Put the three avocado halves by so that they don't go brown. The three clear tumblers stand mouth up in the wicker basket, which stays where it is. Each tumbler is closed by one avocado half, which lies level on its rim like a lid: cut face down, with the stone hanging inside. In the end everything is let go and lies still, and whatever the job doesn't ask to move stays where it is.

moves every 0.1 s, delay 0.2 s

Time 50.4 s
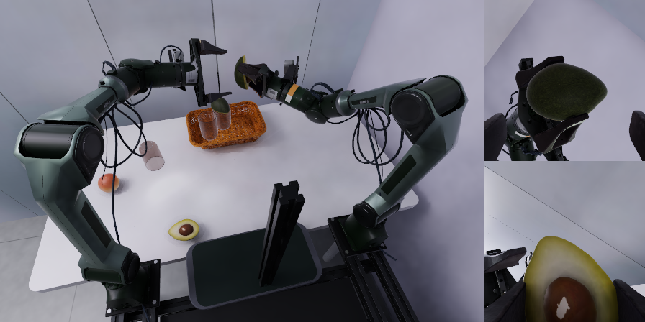C552 R500598407416490553522584550062 L492594400588523540491424564099

L506501503
L512502506
L522504512
L529508518500498501500
L530511521500497501500
L528512520499497501500
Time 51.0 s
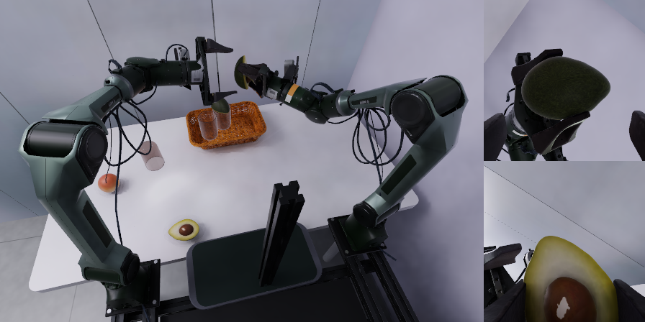C552 R500598407416490553522584550062 L497593400589523539492423564099

L521510518499497500500
L516509515
L509507512
L503506509
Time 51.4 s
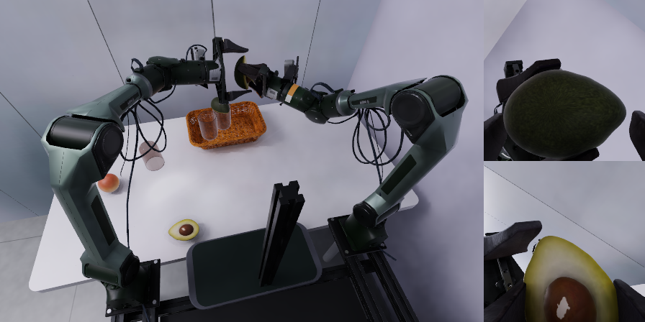C552 R500598407416490553522584550062 L506596404589523539492423564099

L500504508
L499504507
L499504507500498500495
L499504507500498501495
